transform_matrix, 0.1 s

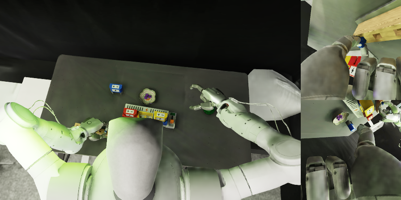R 423 -263 189, 13 62 -78, -99 9 -9, 87, tips -63 -39 201, -64 -143 200, -29 -73 101, -9 -77 96, 10 -85 87. L 276 188 53, -6 -34 -94, 98 -18 0, 9, tips -40 87 191, -42 105 191, -23 80 98, -2 81 92, 15 86 84. Camera 33 -36 1199, 35 -1 -94, 1 -100 1
right matrix: -0.011 -0.992 0.129 0.423 -0.783 0.089 0.616 -0.263 -0.622 -0.094 -0.777 0.189; gripper: 0.087; thumb: -0.063 -0.039 0.201; index: -0.064 -0.143 0.200; middle: -0.029 -0.073 0.101; ring: -0.009 -0.077 0.096; little: 0.010 -0.085 0.087
left matrix: 0.166 0.984 -0.061 0.276 0.925 -0.177 -0.335 0.188 -0.341 -0.001 -0.940 0.053; gripper: 0.009; thumb: -0.040 0.087 0.191; index: -0.042 0.105 0.191; middle: -0.023 0.080 0.098; ring: -0.002 0.081 0.092; little: 0.015 0.086 0.084

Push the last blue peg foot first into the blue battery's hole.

right matrix: -0.011 -0.992 0.129 0.423 -0.783 0.089 0.615 -0.263 -0.622 -0.094 -0.778 0.190; gripper: 0.089; index: -0.063 -0.143 0.200
left matrix: 0.164 0.985 -0.060 0.276 0.926 -0.174 -0.336 0.188 -0.341 -0.001 -0.940 0.060; gripper: 0.006
